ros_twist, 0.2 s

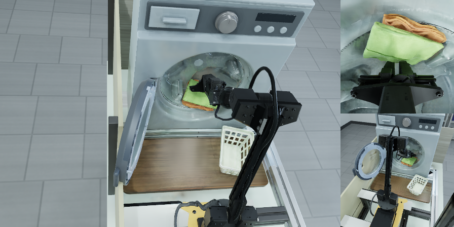R 408 -31 164, 82 -7 -56, -5 98 -19, 11. Camera -200 249 813, 59 -20 -78, -12 -98 16

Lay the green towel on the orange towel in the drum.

twist: {linear: {x: 0.000, y: 0.002, z: 0.001}, angular: {x: 0.01, y: 0.00, z: -0.04}}
gripper: {position: 0.028}
